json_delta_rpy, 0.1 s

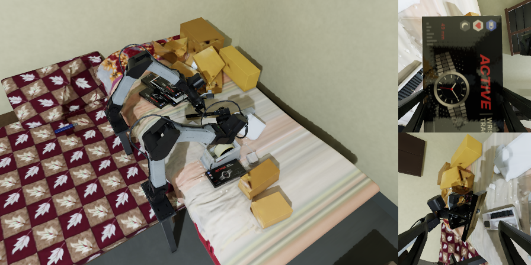R 428 -167 313, 51 79 -36, 8 -45 -89, 98. L 427 3 186, 8 -87 -48, -34 -48 81, 96. Camera -81 -777 1150, 33 55 -77, 86 -52 0

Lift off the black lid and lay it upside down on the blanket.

{"right": {"position": {"x": 7.9, "y": 10.7, "z": -6.0}, "rotation": {"roll": 3.9, "pitch": -0.3, "yaw": -0.2}}, "left": {"position": {"x": 0.2, "y": -0.4, "z": 10.0}, "rotation": {"roll": -4.6, "pitch": 0.9, "yaw": 3.5}, "grip": 0.95}}
